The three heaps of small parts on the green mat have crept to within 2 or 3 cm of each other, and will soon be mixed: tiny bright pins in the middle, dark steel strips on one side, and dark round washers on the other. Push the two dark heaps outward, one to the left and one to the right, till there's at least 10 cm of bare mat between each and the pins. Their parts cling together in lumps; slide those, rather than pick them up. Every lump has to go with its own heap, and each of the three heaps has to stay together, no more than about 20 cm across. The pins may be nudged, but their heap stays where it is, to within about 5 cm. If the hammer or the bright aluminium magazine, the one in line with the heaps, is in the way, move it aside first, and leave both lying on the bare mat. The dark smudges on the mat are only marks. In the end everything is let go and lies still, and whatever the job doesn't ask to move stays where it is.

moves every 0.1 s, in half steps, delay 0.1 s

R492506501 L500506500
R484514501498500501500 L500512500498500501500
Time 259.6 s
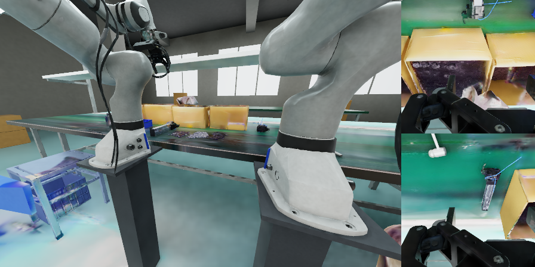C516 R612463405515588544406499535087e547416269 L440461464514588545406499533087e404417319

R462530506494500500500 L498528501494500502500
R448540509492500501500 L497538503492500503500
R428556511489500499500 L496552506491500503495
R419564510487498500500 L496556506489500504495
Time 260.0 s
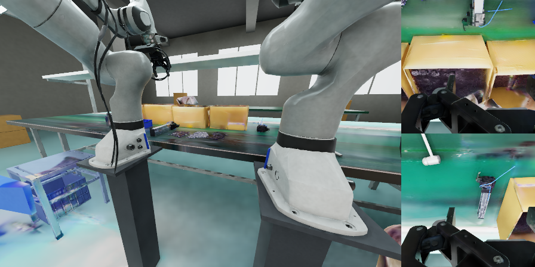C516 R604469406515590540406501534087e547416269 L440467464513590541406499533087e404415321

R406574514485498501500 L495568504487498504492
R402578515486500502500 L495572504487498504500
R392588519484500501500 L495582504485498505492
R388594518483500499500 L495584504485500505500
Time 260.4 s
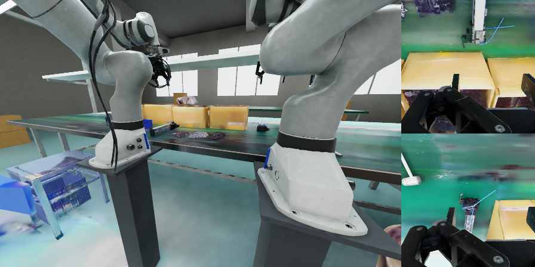C516 R584485408514594530406504533087e550413272 L439482464510594531405500532078e406409327

R382598520484498501500 L494588508485500505493
R383598522482498502500 L494590506485500505500
R385600521482500502500 L496592506483500506494
R383598522482500502500 L496590506483500506500
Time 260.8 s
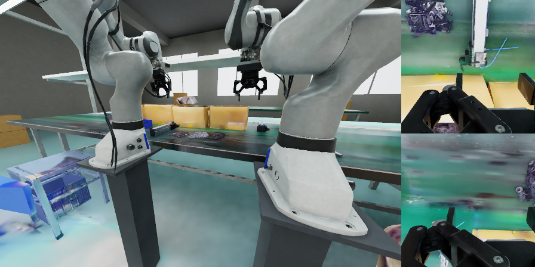C516 R560506411513598517405508531087e554401288 L438500465507598519405500532070e410400341

R391596519484498501500 L498586507485500505494
R397594519484498501500 L496584506487498504500
R409588519485500501500 L497580505487498504494
R416586519488500502500 L497578505489500504500
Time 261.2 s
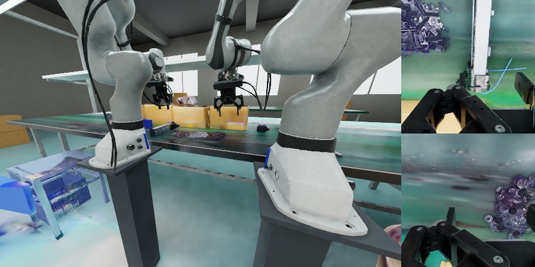C516 R537526414512599505405510528087e555392318 L437519465503600508405500531063e415392360

R431576514490500501500 L500568506491500503500
R439570512492500501500 L499562504492500503500
R461556511 L499550504
R473546509497500499500 L501542504496500501500
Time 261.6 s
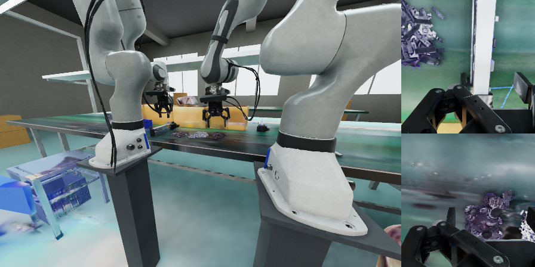C516 R523541416511599497404511527087e560393346 L436533465500600501405500531061e420390377

R492530503 L501528502
R496520501 L501518502
R501508502 L501508502
R498504501 L500504500
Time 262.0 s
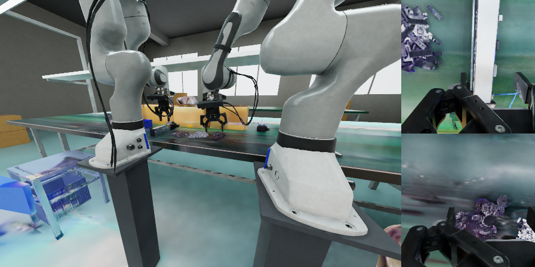C516 R521547417512599497404512527087e563396356 L436538466499600500405500531061e423390384

hold
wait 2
R501508502 L503508501
R501514502 L503512503
R501512502 L501512504
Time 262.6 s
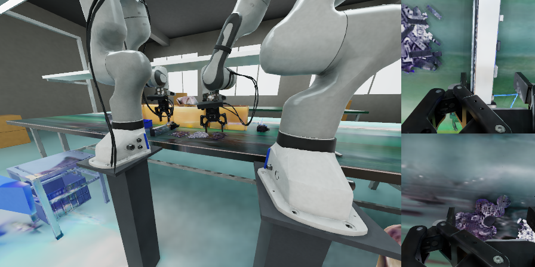C516 R521548417512599497404512527087e563396357 L437539466500600500405500531061e423390385

R503510503 L501510504
R503510503 L501512504
R501512502 L503512503
R501514502 L501512504
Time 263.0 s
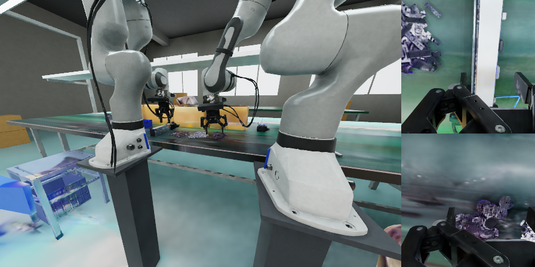C516 R522550417512599497404512527087e564398360 L437541466500600500405500531061e424391389

R501512502 L501512502
R500510500 L500512500
R498512501 L501512502
R501512502 L501512502
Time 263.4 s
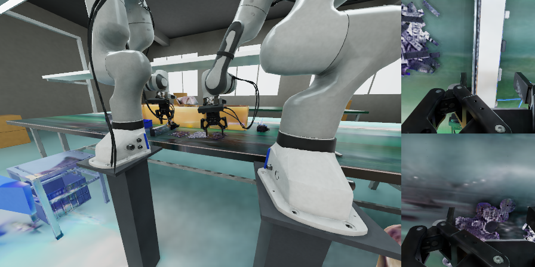C516 R522552417512599497404512527087e564399363 L437544466500600500405500531061e425391392

R500512500 L500510500
R501512502 L500512500
R499512503 L500512500
R498512501 L500512500
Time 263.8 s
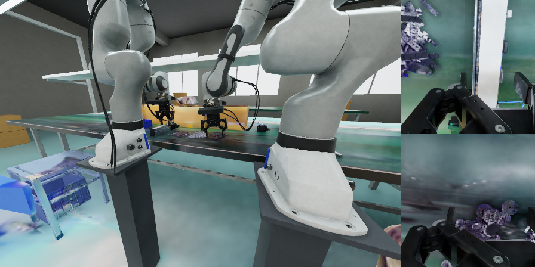C516 R522555417512599497404512527087e565400365 L437546466500600500405500531061e426392394

R498508501 L503510501
R500506500 L503506501
R498508501 L500508500
R501510502 L500508500
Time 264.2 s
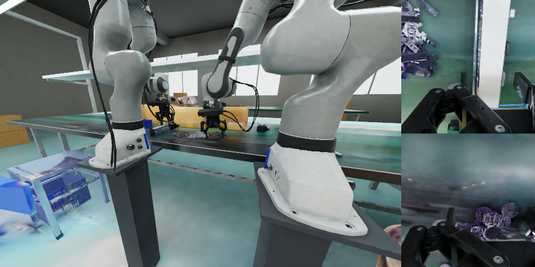C516 R522557417512599497404512527087e565401367 L437548466500600500405500531061e427392396

R501510502 L500508500
R500500500 L500500500
R500500500 L500500500
R500498500
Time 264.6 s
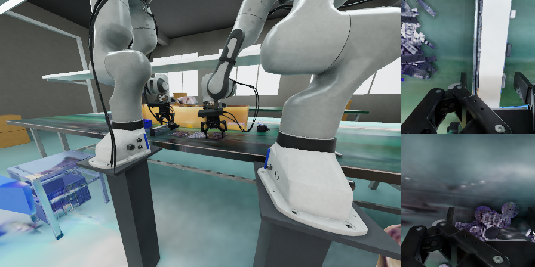C516 R522557418512599497404512527088e565402368 L437549466500600500405500531061e428393398

hold
R499500498 L500508500500500500460
R499502498 L500516500500500500460
L500516500500500500460
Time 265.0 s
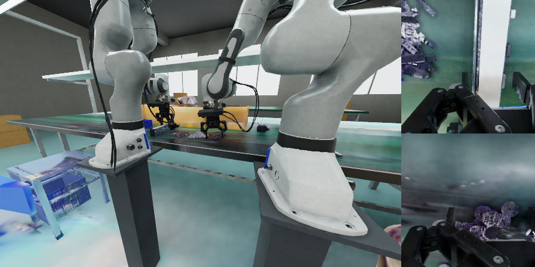C516 R522557418512599497404512527088e565402368 L437549466500600500405500531053e428393398

L503508501500500500460
L501496502500500500462
L498494501500500500467
L498486501500500500467
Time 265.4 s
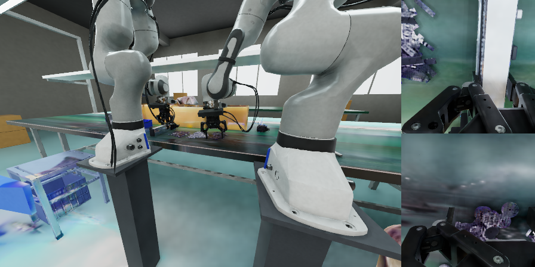C516 R522557418512599497404512527088e565402368 L437551466500600499405500531033e429393400

L501480502500500500467
L501478502
L498482501
L498484501
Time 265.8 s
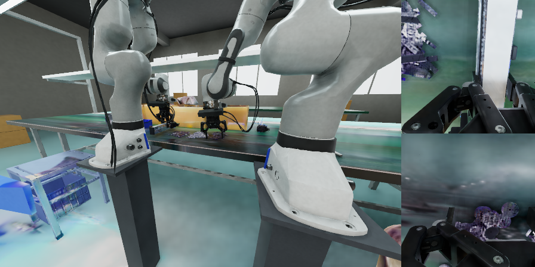C516 R522557418512599497404512527088e565402368 L437548466500600499405500531033e428392397

L498482501
L500480500
L498488501
L500494500
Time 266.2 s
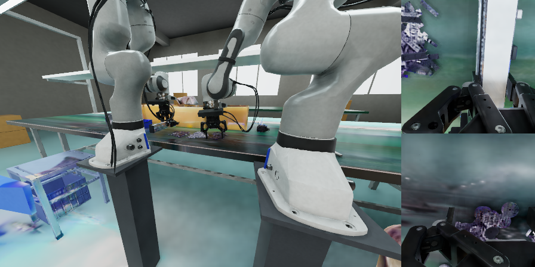C516 R522557418512599497404512527088e565402368 L437545466500600499405500531033e426392394

hold
hold
hold
hold
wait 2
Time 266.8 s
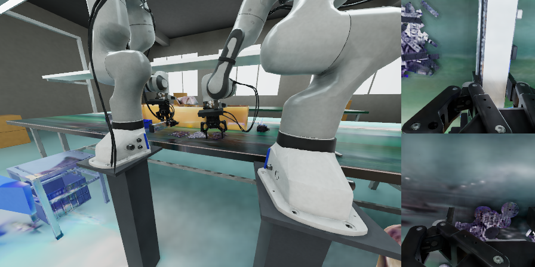C516 R522557418512599497404512527088e565402368 L437545466500600499405500531033e426392394

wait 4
R500498500500498500500 L491500503
R501496502500494500500 L483500506500502500490
R506496500 L465500516500506500490
R510496499 L454500521500508500490
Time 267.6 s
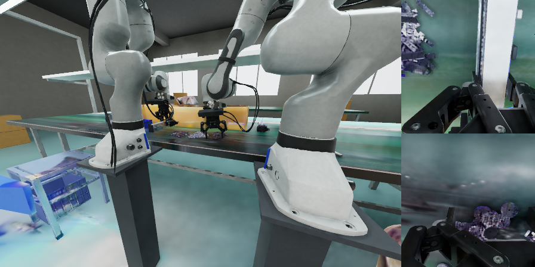C516 R522557418511599497404512525088e565402368 L435545467500600500405500532033e426392394

R522498495 L446502526500510500490
R530498494 L444504527500510500490
R544498492 L447508526500510500490
R547498491 L451512524498510501490
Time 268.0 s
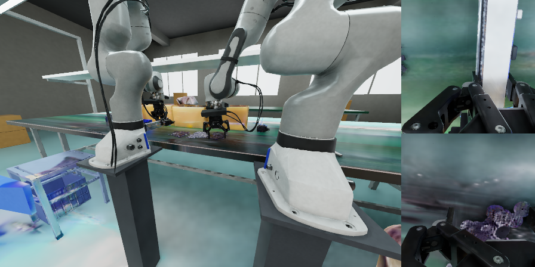C516 R527557417512599497404512525088e566401366 L424545472499600500408499539033e424392397

R549498488 L466518518498506501490
R549498490 L475524514499504498490
R549498490 L489524506
R549498490 L495522504
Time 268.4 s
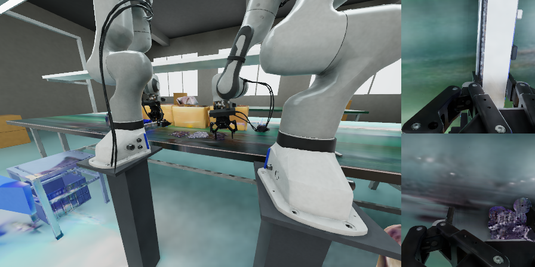C516 R537557415512599497404512525088e568399362 L417548475500600499410500543033e425394402

R549498490 L501514502
R549498490 L501510504
R549498490 L499506503500500500526
R547498491 L499504503501500502526
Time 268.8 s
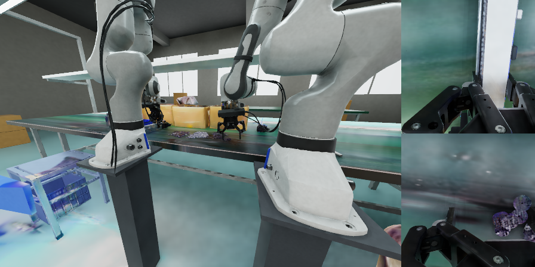C516 R547557414512599497404512525088e570397359 L417551475500600499410500543033e426395405

R534498493 L498504501501500502526
R522500495 L497504499500500500518
R508500497 L497504499500500500509
R506498498 L497504499
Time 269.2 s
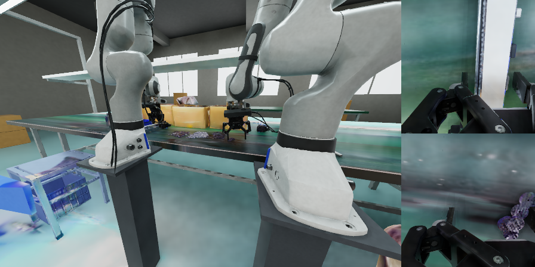C516 R553557412511599497404512525088e571396358 L417550476500600500410500543059e426395405

L497504499
L497504499
hold
hold
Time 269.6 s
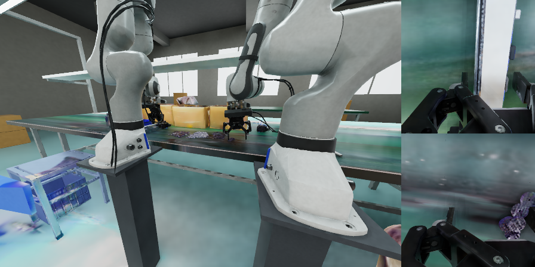C516 R553557412512599497404512525088e571396357 L417551475499600500410500543059e426395406

hold
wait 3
R480490511 L500484500
R463478521500502500500 L500470500
R435478538497504499500 L503446497
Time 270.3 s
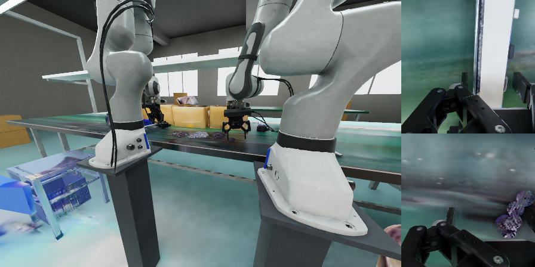C516 R550555414511599498404511525088e570397358 L417549476499600500410499543059e425394402

R417486548497504499500 L506434492
R408498553498506501500 L520442479
R416504551 L532456468501498502500
R444514535 L552480453501498504506
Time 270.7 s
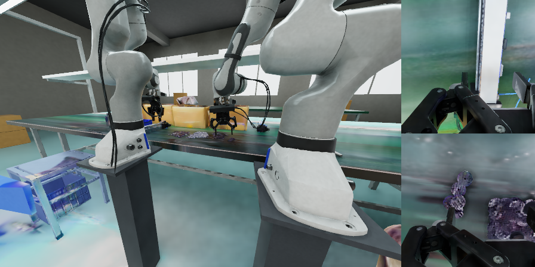C516 R532552424510599497405511528088e567399363 L421537473499600500410499543059e422391389

R467524521 L562492444501500504506
R492526509 L573500434501500504510
R498518507 L577498433504498505505
R501508502 L581502427504498507509
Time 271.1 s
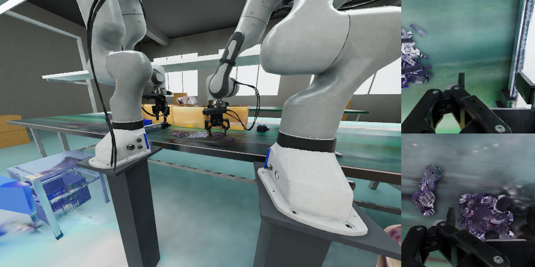C516 R528556427511599496405511528088e567402369 L433537462497600501410497543068e421390380

R498506501 L582506424504498505505
R504504501 L581516427502498506510
R510504499 L581520431502498506505
R523504494 L574528438504498505509
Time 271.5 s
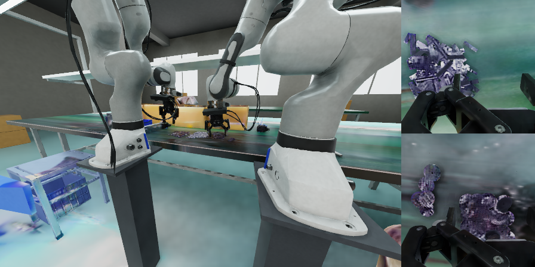C516 R528557427511599496405512528088e567403369 L450539447492600503410492542078e422390373

R533502491 L567534442
R544500488 L551538456503500503505
R548500486 L539536466
R554500484 L520532483
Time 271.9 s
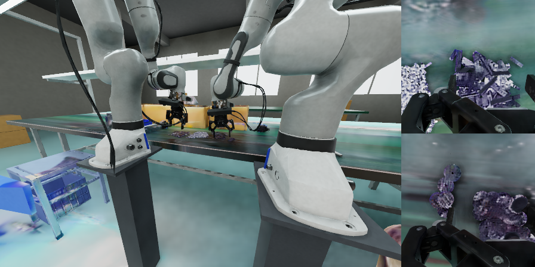C516 R535557425511599496405512528088e568401367 L463546436489599504410489542086e426390378

R554500484 L508530493
R554500484 L501524502
R552502485 L501520502
R550502486 L501516502
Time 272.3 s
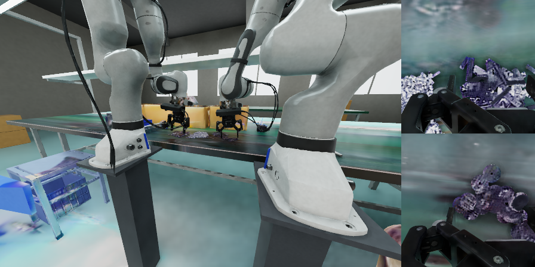C516 R546557421511599496405512528088e570399363 L465552434490599505410489541087e432391387

R547502484 L499516503
R536500488 L499516503
R525500494 L501514502
R506488500 L501510502
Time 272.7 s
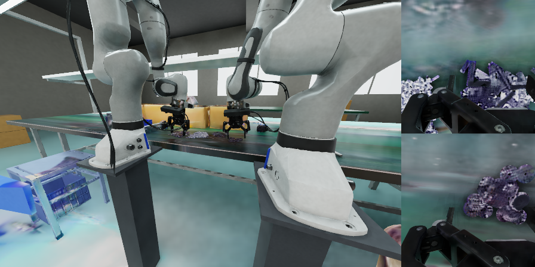C516 R555557419511599496405511528088e572398360 L465555434489599505410489541087e434392392

R498476501 L501508502
R508452525499504498500 L500506500
R519440546 L500504500
R538434584498504501500 L499504503
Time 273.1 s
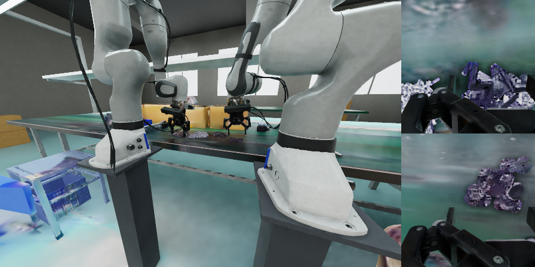C516 R556550422511599497405512530088e570396356 L465557434489599505410488541087e435393395

R541438600498506501500 L499504503
R538454591498506501500 L499506503
R526470567 L498506501
R509492528 L498506501
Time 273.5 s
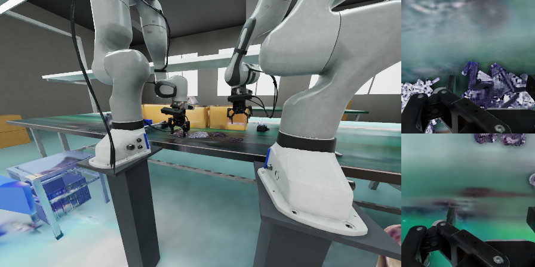C516 R564538440511599496406512533088e571395355 L465557434490599505410488542087e435393396

R505498509 L498506501
R499504498 L497506499
L497506499
L497506499
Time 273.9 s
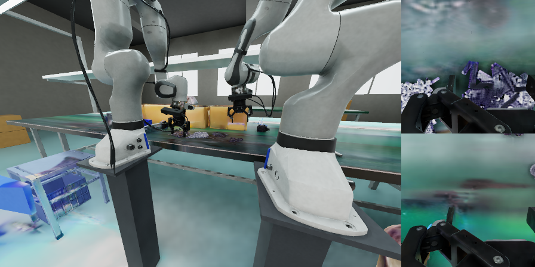C516 R565537443511599496406512533088e572396356 L465557434490599506410489542087e435393396

L497506499
L497506499
L497506499
L497506499
L497506499
R484506497 L500502500
R468514492 L500496500
R436530485 L496496501
R418540481 L491496505
R402548478500498500500 L478498509
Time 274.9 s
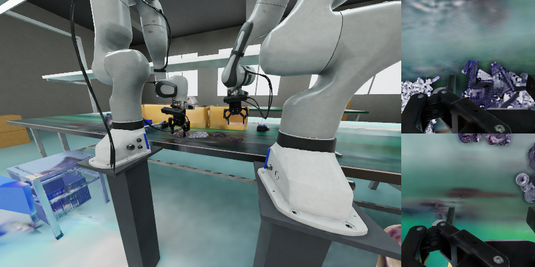C516 R556542441511599495406512533088e571397359 L465557434490599505410489541087e435393395

R400546478 L467498515
R410542483500498500500 L456498521
R417540485 L453498524
R449532492502498499500 L447498526
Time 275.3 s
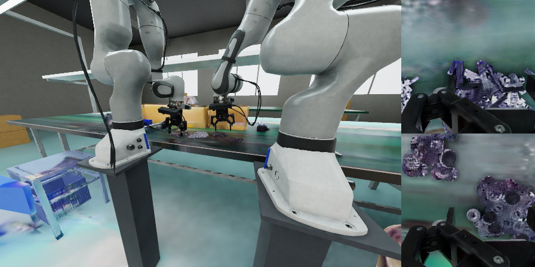C516 R536551436511599495406512531088e568401367 L459557437489599505410489541087e433393396

R471526495 L447498526
R494518502 L449498523
R499514503 L449498525
R499508503 L445500524
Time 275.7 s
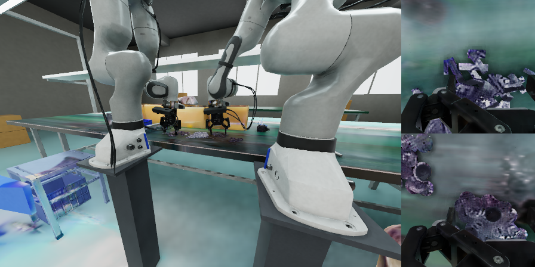C516 R530557435511599496406512531088e566405372 L448556443490599505410489541087e429393398

L449502523
R504500499 L468502517
R509500497 L478500511
R523500492 L508486510500498500500
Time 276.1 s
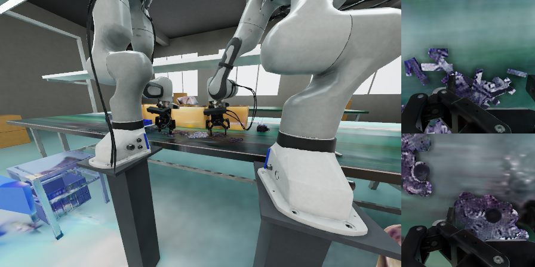C516 R530557435511599496406512531088e567405373 L440557446489599505410488541087e427393398

R534500489 L527474512500496500500
R547500484 L561474514499492503500
R553500482 L580484514499488503500
R558500479 L597496521498488501500
